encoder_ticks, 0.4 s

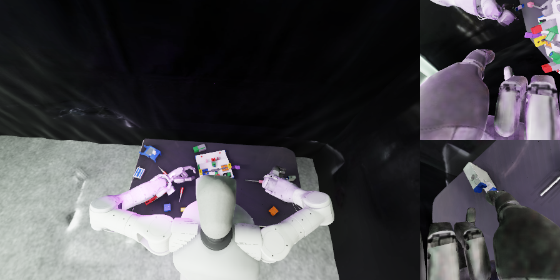R joints 96 -57 -44 93 -132 35 -37, 457 -460 71, 13 -85 -51, -99 -16 1, 29, tips -40 -76 199, -36 -111 197, -18 -75 99, 1 -78 91, 19 -87 80. L joints 76 -78 -18 110 -41 -7 24, 363 141 196, -6 -98 -16, 95 0 -32, 29, tips -44 77 197, -42 114 197, -17 75 101, 3 76 93, 21 82 84. Camera -86 36 1324, 53 2 -85, 8 -100 2
3139,1401,1552,3105,545,2443,1625,29,-40,-76,199,-36,-111,197,-18,-75,99,1,-78,91,19,-87,80,2910,1161,1845,3303,1578,1964,2322,29,-44,77,197,-42,114,197,-17,75,101,3,76,93,21,82,84

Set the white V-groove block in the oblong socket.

3135,1399,1551,3100,546,2443,1619,31,-40,-76,199,-36,-110,197,-18,-75,99,1,-78,91,19,-87,80,2910,1161,1845,3303,1578,1964,2322,31,-43,77,197,-42,113,197,-17,75,101,3,76,93,21,82,84
